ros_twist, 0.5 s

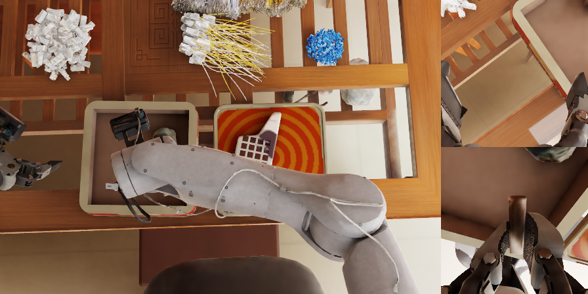R 366 119 71, 10 3 -99, 35 -94 1, 14. L 413 345 155, 58 -41 -70, -58 -82 0, 107. Camera 188 2 1223, 20 0 -98, -2 -100 0

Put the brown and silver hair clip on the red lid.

right_twist: {linear: {x: -0.001, y: -0.073, z: 0.001}, angular: {x: 0.00, y: 0.00, z: 0.00}}
right_gripper: {position: 0.000}
left_twist: {linear: {x: 0.000, y: 0.000, z: 0.000}, angular: {x: 0.00, y: 0.00, z: 0.00}}
left_gripper: {position: 0.107}
